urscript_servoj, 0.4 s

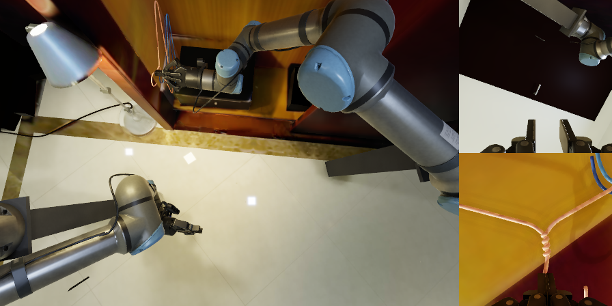R joints -226 -10 58 -47 63 -54, 477 184 510, 33 94 -4, -57 17 -81, 3. L joints -168 -219 -61 120 65 -125, -144 149 349, -21 -93 31, 50 17 85, 26. Camera 8 3 1303, 15 -4 -99, -18 -98 1
servoj([-3.9375, -0.1820, 1.0160, -0.8200, 1.1058, -0.9438]) # right
rq_move(247) # right
servoj([-2.9331, -3.8304, -1.0661, 2.1017, 1.1317, -2.1813]) # left
rq_move(179) # left

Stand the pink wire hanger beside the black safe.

servoj([-3.9730, -0.0521, 0.8785, -0.8107, 1.0706, -0.9446]) # right
rq_move(254) # right
